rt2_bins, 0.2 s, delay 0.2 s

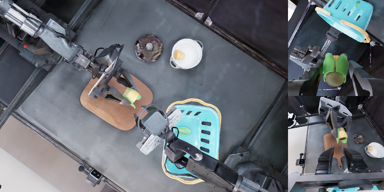R -19 -7 224, 11 81 -57, 99 -16 -4, 23. L 6 44 222, 0 -98 -17, 84 9 -53, 46. Camera -18 -21 912, 7 5 -100, 57 -82 0

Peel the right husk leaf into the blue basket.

0 129 130 126 128 128 128 159 128 128 128 128 128 128 114
